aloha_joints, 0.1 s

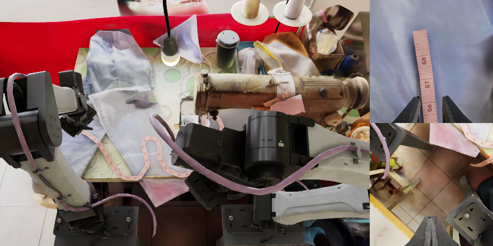R joints 81 58 68 -83 0 40, 29 -42 297, 5 29 -96, 66 -73 -19, 0. L joints 12 102 42 -13 -15 -41, 306 329 54, 24 31 -92, 82 -58 2, 17. Camera -116 -2 835, 48 -2 -88, -2 -100 1
[0.209, 1.784, 0.737, -0.218, -0.256, -0.710, 0.20, 1.405, 1.011, 1.189, -1.455, -0.003, 0.692, 0.00]

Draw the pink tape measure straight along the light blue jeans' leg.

[0.187, 1.812, 0.714, -0.205, -0.300, -0.836, 0.21, 1.405, 1.011, 1.189, -1.455, -0.003, 0.692, 0.00]
